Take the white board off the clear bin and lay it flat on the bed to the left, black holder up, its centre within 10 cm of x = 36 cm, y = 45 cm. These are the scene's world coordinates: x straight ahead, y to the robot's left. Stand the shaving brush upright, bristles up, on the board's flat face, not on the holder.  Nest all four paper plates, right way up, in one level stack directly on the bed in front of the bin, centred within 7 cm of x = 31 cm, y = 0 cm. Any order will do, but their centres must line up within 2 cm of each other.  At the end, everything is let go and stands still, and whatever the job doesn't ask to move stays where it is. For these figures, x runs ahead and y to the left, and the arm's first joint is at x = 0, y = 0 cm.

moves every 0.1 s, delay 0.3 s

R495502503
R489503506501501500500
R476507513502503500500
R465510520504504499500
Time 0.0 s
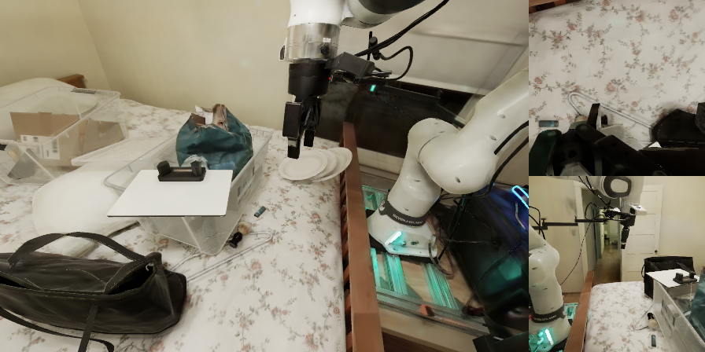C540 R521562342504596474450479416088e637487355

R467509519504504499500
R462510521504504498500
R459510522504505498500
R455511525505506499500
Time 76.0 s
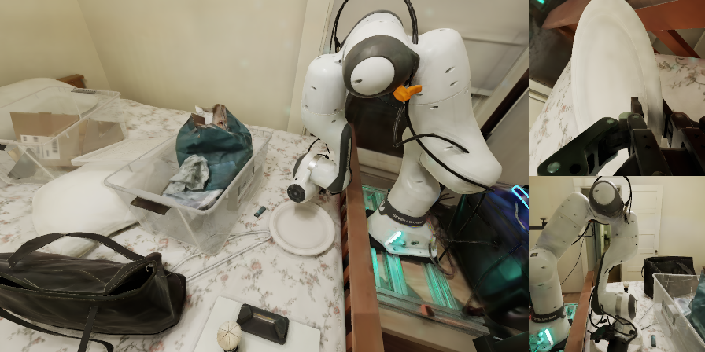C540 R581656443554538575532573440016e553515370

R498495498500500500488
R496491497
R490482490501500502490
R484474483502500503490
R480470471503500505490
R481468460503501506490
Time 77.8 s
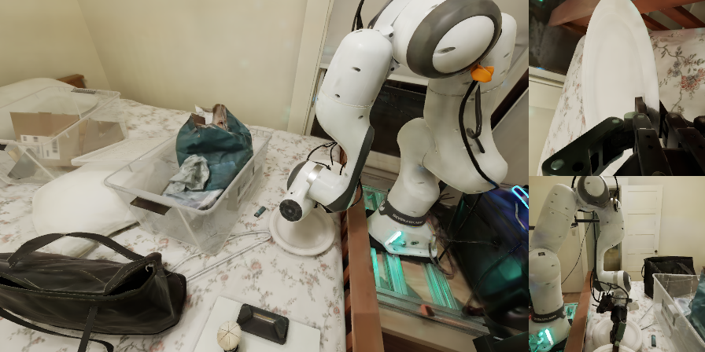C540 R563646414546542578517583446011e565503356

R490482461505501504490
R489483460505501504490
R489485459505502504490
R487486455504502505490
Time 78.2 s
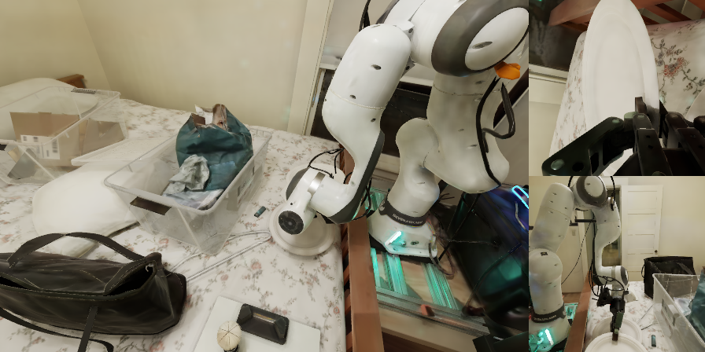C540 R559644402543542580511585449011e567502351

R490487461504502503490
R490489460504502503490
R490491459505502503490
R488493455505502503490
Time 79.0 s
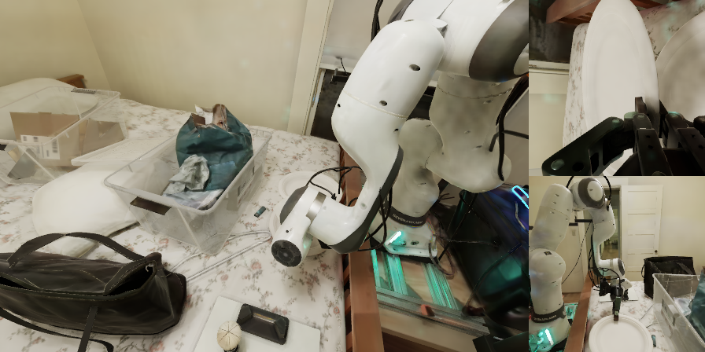C540 R548641380537544582500588453011e569502343

R494502461504502500490
R496504464504502499490
R499504469503502498490
R500504471503502498490
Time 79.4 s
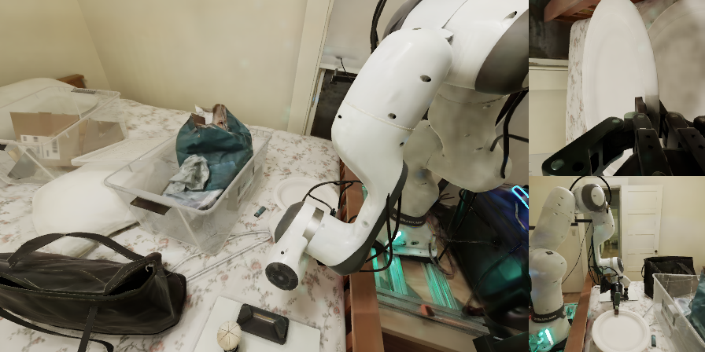C540 R543642369535544583497589454011e568505338

R502503474503502497490
R503501477503503497490
R505500481503503497490
R506499483503503497490
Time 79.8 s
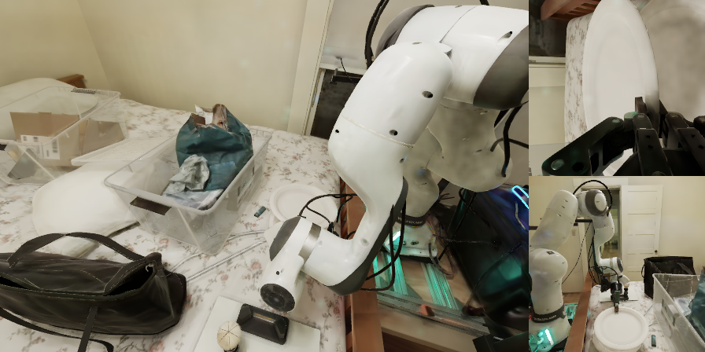C540 R540645361534544583495589455011e565509334

R507499484503502497490
R508499484502502497490
R508499483502502497490
R509499484502502497490
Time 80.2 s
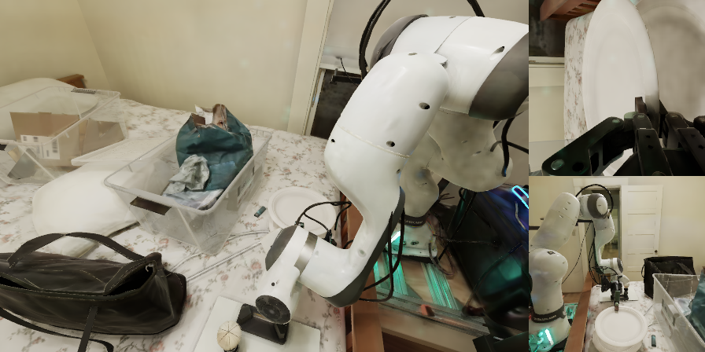C540 R538647358535543583495590456011e564512332

R509497487502502497490
R510496489502502497490
R511495491502502497490
R511494491502502496490
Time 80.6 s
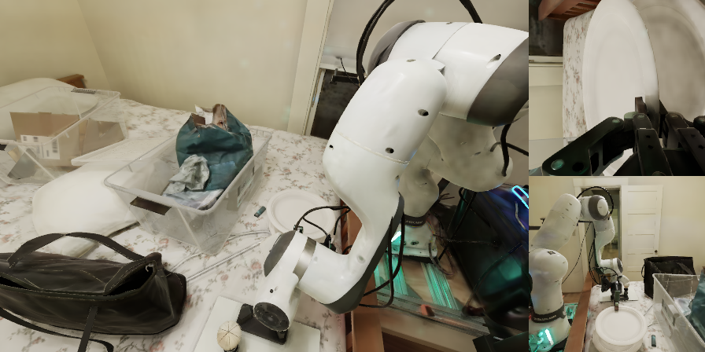C540 R537648355534543583494589456011e563513331

R511494492502502496490
R509496492502502497490
R505498495
R502499498
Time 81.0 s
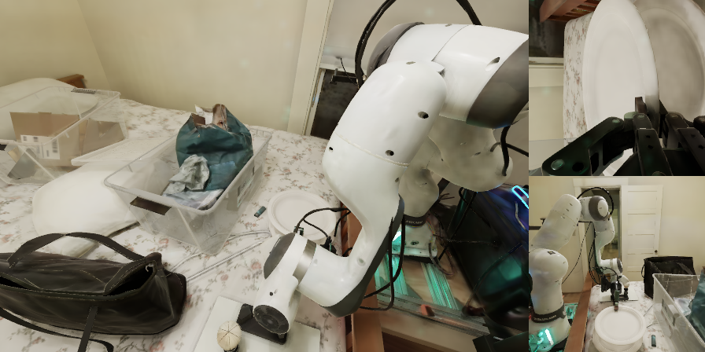C540 R538648354535542583495590456011e563514330

hold
hold
hold
hold
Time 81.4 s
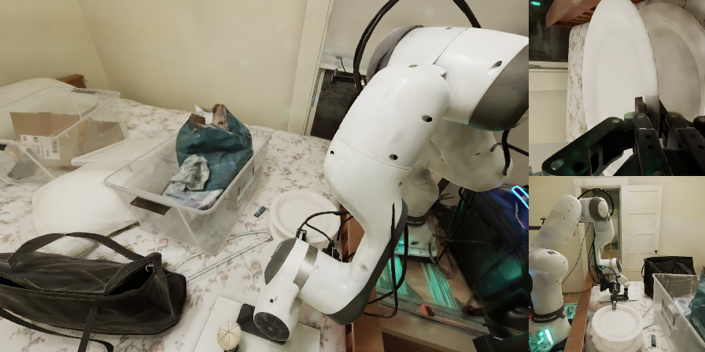C540 R540647353537540584496591458011e562515329

hold
R501505502498500500490
R501510503496500499490
R502521504495499499490
R503531505493499498490
R503534505494499499490
R502533505495499499490
R500526503497499500490
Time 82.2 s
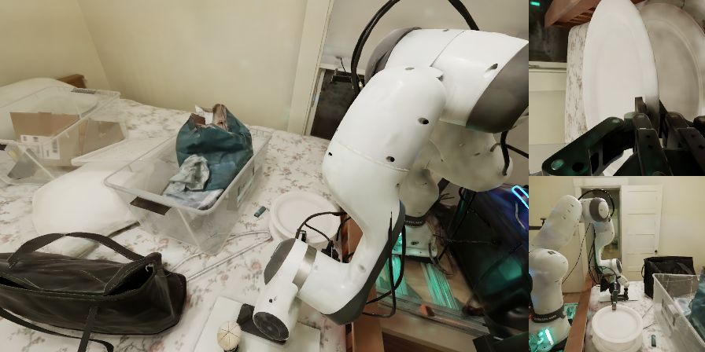C540 R540649353537541583497590457011e562516329

R497520502
R495513501
R494509501498499502490
R494507501498499502514
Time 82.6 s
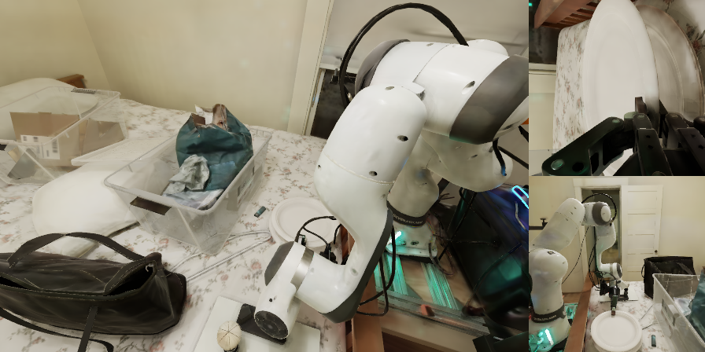C540 R542656354539542582499589455011e559519329

R495506502498499502512
R496506502498499502512
R496505503498499502500
R496504500
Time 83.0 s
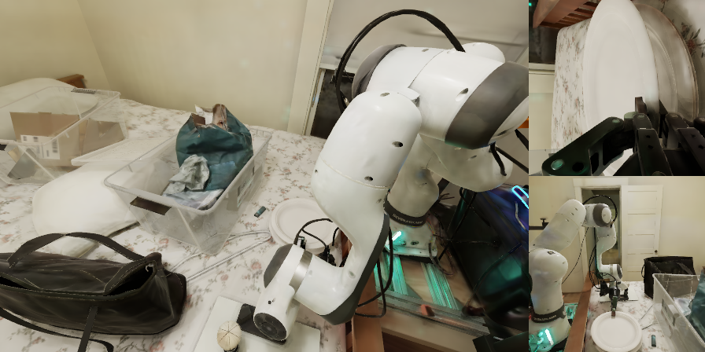C540 R542658353539542582499589455011e558521328

R496503498
R497501491
R496499485
R495494478
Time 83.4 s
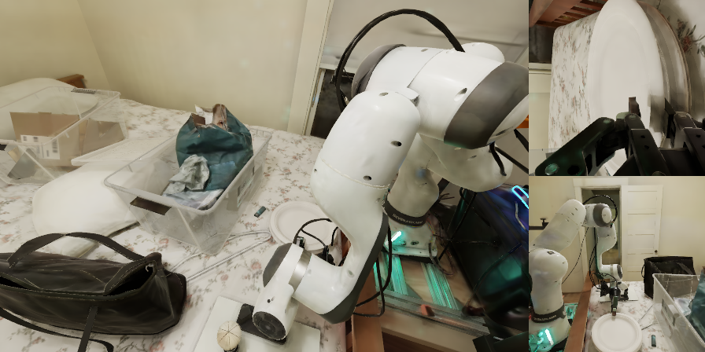C540 R541659353539544581498588453023e558521329

R496487472
R498473472
R500460473
R501442478
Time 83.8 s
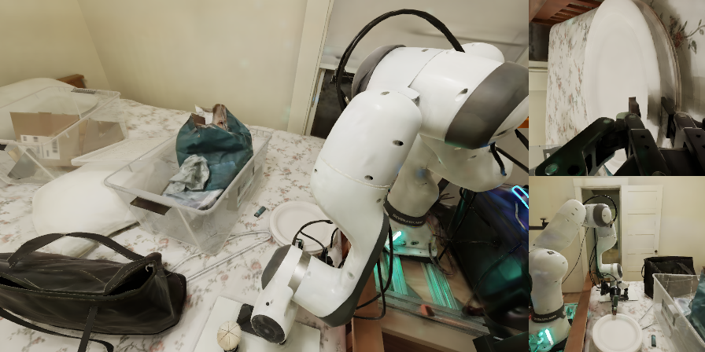C540 R539659350537546581497588452023e558520328

R503429483
R504426489500500498540
R506429493499500498540
R510444497499500498540
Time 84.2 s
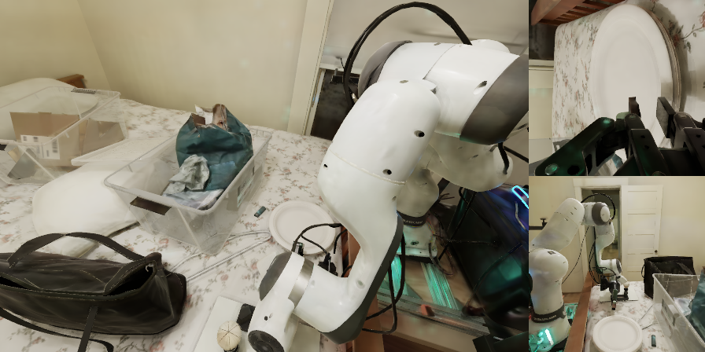C540 R537650344537545582496588453023e561518328

R513457499499499498540
R514473501500499498540
R514483501500499498533
R513489500500500497523
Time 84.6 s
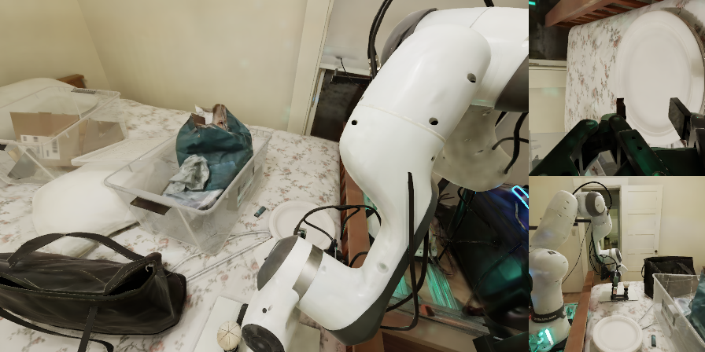C540 R535633341537545581496588453051e568509331

R512491500500500497513
R511491499
R511491499
R509491498
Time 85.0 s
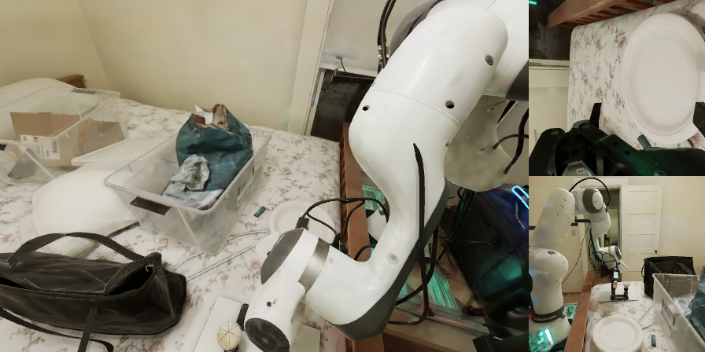C540 R535630342537545581496588453085e570506333

R506493498
R503495499
R501498500
hold
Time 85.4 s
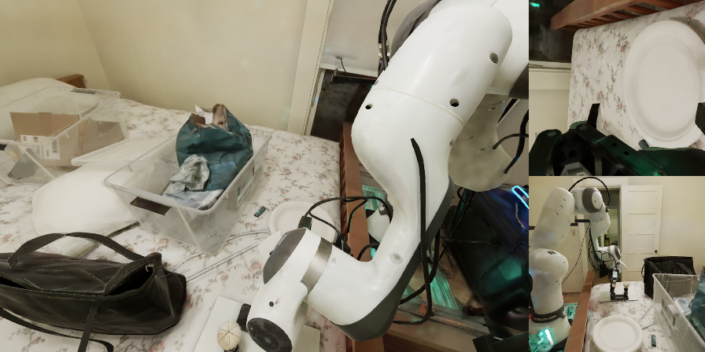C540 R538628341538544581498588453088e571505333

hold
hold
hold
R499502500
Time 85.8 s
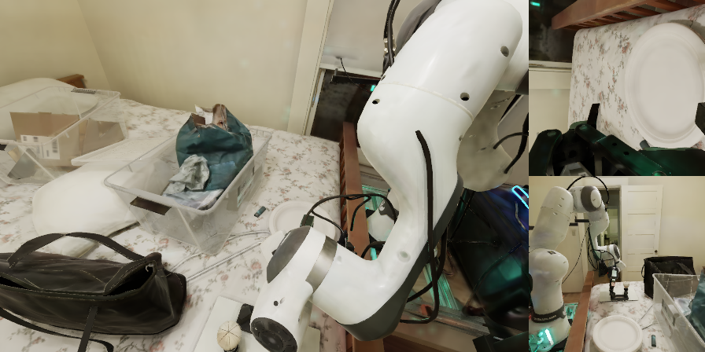C540 R538627341537545581498588453088e572504333

R499502500
R499502500
hold
R499502500
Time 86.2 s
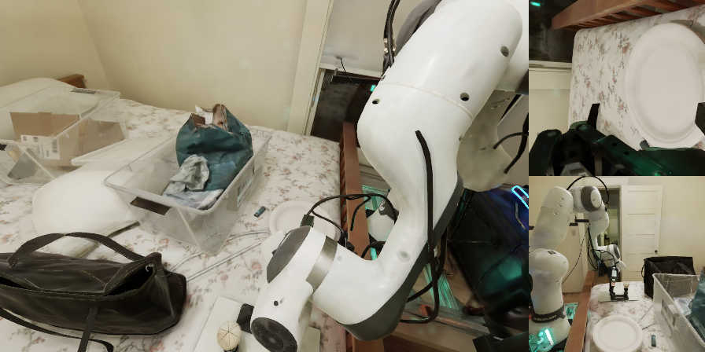C540 R539627341537544581498588453088e572504333

R499502500
R499502500
R499502500
hold
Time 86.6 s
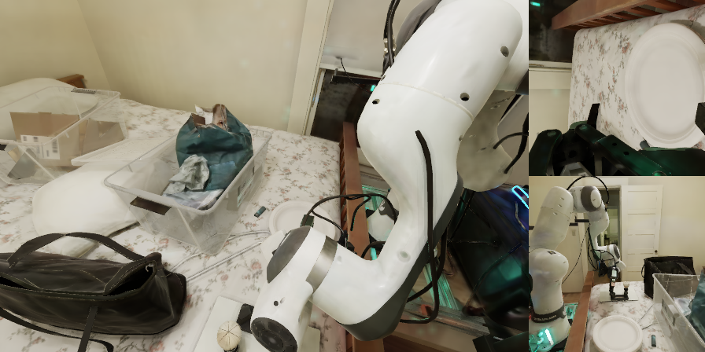C540 R539627341537544581498588453088e572504333

hold
hold
hold
hold
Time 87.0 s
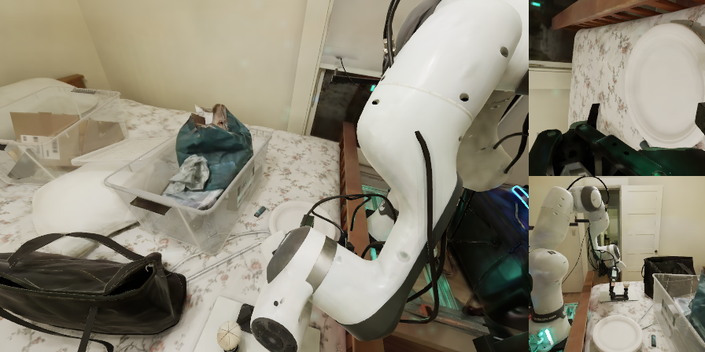C540 R539627341537544581498588453088e572504333

done
